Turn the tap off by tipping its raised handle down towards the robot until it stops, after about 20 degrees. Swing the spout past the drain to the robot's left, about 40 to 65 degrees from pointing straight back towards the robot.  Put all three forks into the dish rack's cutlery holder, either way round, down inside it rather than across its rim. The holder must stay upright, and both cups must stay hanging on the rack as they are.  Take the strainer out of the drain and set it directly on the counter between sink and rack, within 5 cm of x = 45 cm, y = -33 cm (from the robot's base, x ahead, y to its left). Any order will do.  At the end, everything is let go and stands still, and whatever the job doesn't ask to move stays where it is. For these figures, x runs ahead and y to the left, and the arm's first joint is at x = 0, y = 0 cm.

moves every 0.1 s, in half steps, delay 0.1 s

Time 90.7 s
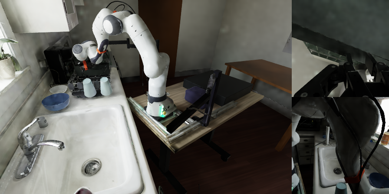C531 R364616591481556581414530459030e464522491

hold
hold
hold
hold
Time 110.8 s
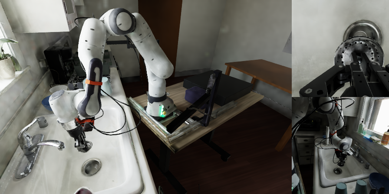C531 R414667397512599505520503402012e468516443

R484364621510498500490
R488370620510498500490
R486380624512498500490
R482388629512498500490
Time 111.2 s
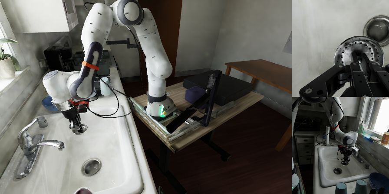C531 R407649412511599510521507402012e477507450

R484410623510498500490
R485428614510498500490
R487444606510496500490
R496462578508496500490
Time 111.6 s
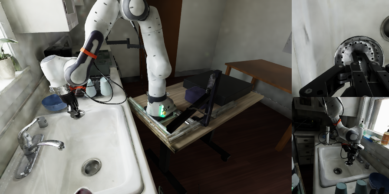C531 R401638427511599512520510403012e483503455

R492468580510496500490
R487470586510496500490
R479466599512496500490
R482470583510498498490
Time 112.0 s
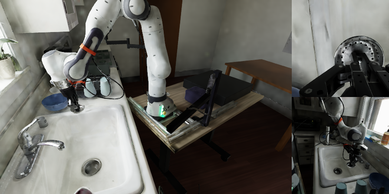C531 R398635437510599514521512403012e485502457

R478472585510498498490
R475474587510496498490
R469478597512496500490
R476482581510498498490
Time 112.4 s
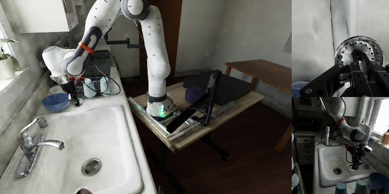C531 R393632448509598516521514403012e484502459

R474486583510498498490
R470490585510498498490
R465494595512496498490
R472496579510496498490
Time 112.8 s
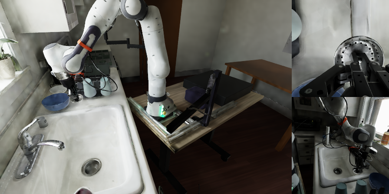C531 R389631459508598518521516404012e483503461

R472516577510498496490
R470532577510498496490
R476532565510498498490
R478548553508496498490
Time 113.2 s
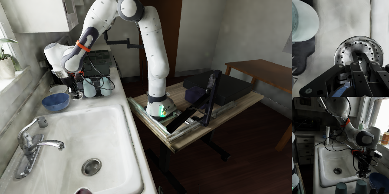C531 R385633468509597521521518404012e479504462

R483556539506496500490
R485556530
R489552526
R491542524
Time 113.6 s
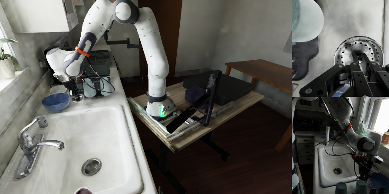C531 R384642471509597521522519404012e474507463

R491534520
R491526520
R491518518
R493516518
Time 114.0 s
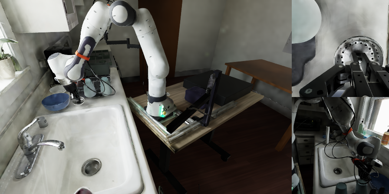C531 R384647472509597521523519404012e471510463

R492516516
R494518516
R494520516
R494516516
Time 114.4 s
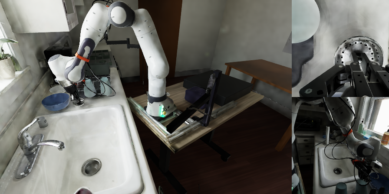C531 R384649472509597521523519405012e470511463

R494510516
R494504516
R494500516
R494498516
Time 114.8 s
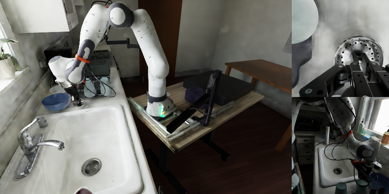C531 R383650472509597522524519405012e469511463

R496500512
R498502508
hold
hold
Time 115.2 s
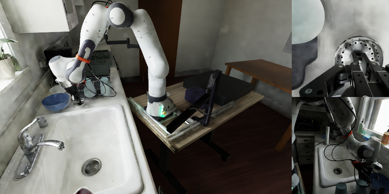C531 R383650474509597523523521405012e469511463

R500500496
hold
hold
hold
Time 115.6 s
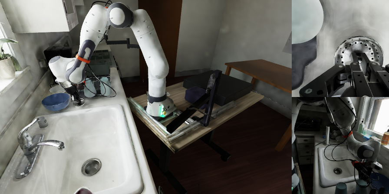C531 R383650474509597523523521405012e469511463

hold
R502500500500500498518
R502500500500500498518
R502500500500500498518
R502500500500500498509
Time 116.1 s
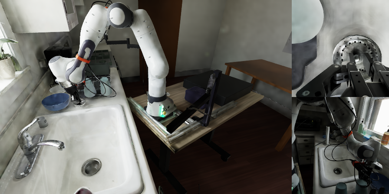C531 R383650474509597523523521405030e469511463

hold
hold
hold
hold
hold
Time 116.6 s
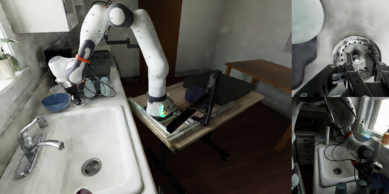C531 R383650474509597523523521405030e469512463

hold
hold
R502468496
R502436492
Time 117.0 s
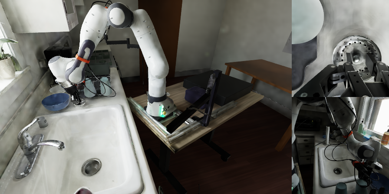C531 R383650474510597524523521405030e469511463

R506400486
R509372482
R525358471496500502540
R537356461496498502540
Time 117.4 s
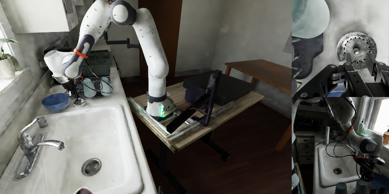C531 R382636473510596525522522405034e475507463

R556360446496498502540
R572368432496498500540
R580384430496498500535
R582398434496498500525
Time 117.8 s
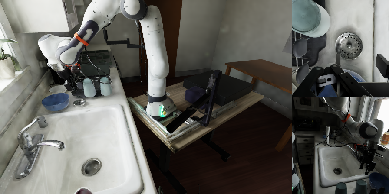C531 R387616464510596525523522405072e487501462

R567434456496500502516
R549466477496502502506
R536492491
R528506495
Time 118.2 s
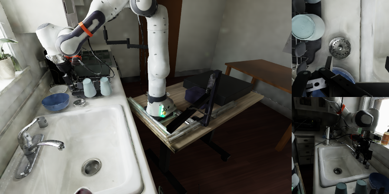C531 R392607459509597524524522405088e495498462

R522508495
R520504495
R514500496
R508496498
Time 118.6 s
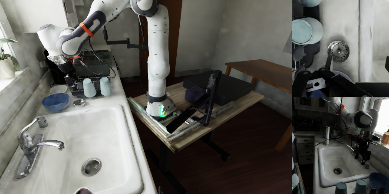C531 R394608459511597524523521405088e497497462

R504496498
hold
hold
R496502498
